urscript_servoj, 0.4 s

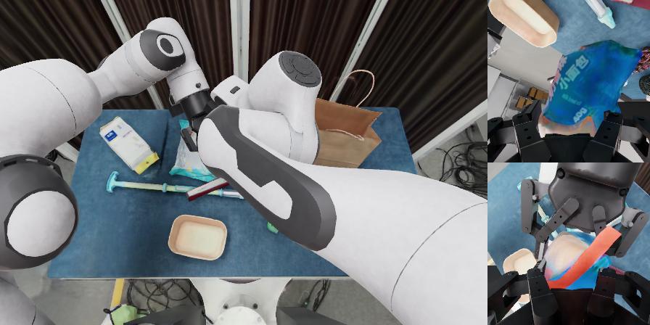R joints 53 -5 -27 -132 25 139 -88, 481 37 280, 9 40 -91, 79 -59 -18, 51. L joints 19 36 -33 -89 -19 76 -105, 478 51 249, -74 -40 -54, 60 -75 -26, 65. Camera 175 -19 872, 41 1 -91, 2 -100 -1
servoj([0.9315, -0.0936, -0.4785, -2.3015, 0.4449, 2.4340, -1.5363]) # right
rq_move(101) # right
servoj([0.3292, 0.6347, -0.5794, -1.5484, -0.3243, 1.3302, -1.8411]) # left
rq_move(61) # left

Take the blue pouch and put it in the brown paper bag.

servoj([0.9302, -0.0900, -0.4724, -2.2956, 0.4439, 2.4377, -1.5351]) # right
servoj([0.3073, 0.7358, -0.5519, -1.3422, -0.2928, 1.2193, -1.8672]) # left
rq_move(0) # left
